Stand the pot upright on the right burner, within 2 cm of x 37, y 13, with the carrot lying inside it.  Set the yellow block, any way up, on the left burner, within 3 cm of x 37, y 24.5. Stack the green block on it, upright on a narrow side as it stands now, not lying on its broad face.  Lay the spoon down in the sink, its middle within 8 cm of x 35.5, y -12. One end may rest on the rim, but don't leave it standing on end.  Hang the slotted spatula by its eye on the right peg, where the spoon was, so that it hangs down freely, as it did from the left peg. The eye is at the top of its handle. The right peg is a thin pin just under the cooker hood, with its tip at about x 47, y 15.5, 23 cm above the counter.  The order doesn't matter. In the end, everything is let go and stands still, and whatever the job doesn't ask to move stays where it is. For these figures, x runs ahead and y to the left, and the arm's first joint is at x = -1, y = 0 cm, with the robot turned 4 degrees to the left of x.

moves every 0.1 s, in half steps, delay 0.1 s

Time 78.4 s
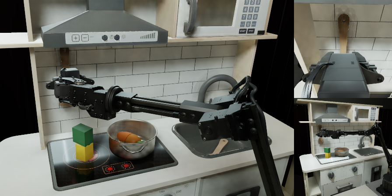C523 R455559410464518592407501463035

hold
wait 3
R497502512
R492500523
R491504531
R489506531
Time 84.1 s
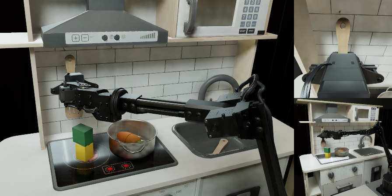C523 R459561410465521591407501464016

R570488516504506502490
R577490513504508502490
R553484512504506504490
R542486517
R536490521502502502490
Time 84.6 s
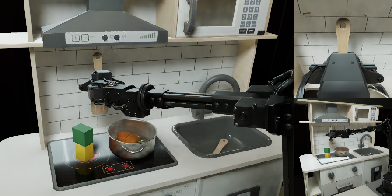C523 R473561414469519593405501469016

R538492523
R527490516
R515490515
R510492517
R510492517
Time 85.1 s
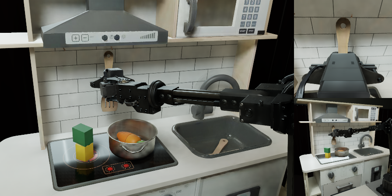C523 R479561419470520593405500470016

R508494517
R505492510
R503494510
R501496512
R499498516
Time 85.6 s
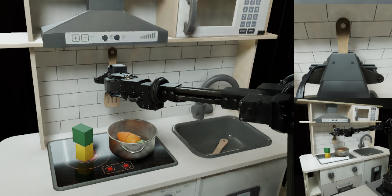C523 R480559422470518594405499470016

R499500512
R501500506
hold
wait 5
R500498504
R501496506
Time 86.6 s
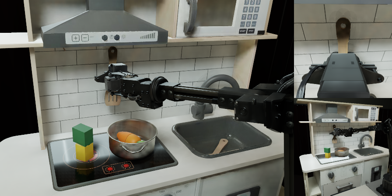C523 R480559424470518594405500470016

R499498510
R499498510
R501500506
R502502502
hold
